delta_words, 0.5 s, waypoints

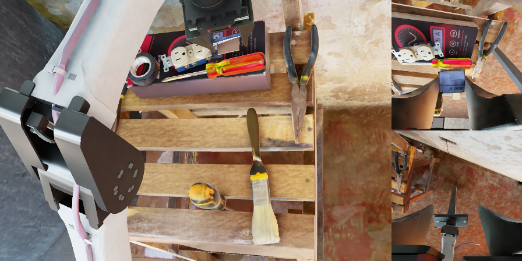R 278 370 351, -12 90 43, 97 1 26, 87. L -116 547 321, -1 99 16, 100 0 6, 45. Camera 685, -28 91 30, 96 29 0

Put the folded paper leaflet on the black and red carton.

R right 0 tipaway 0 L right 17 down 18 away 25 tipaway 3 ccw 2 tipleft 1 close 4
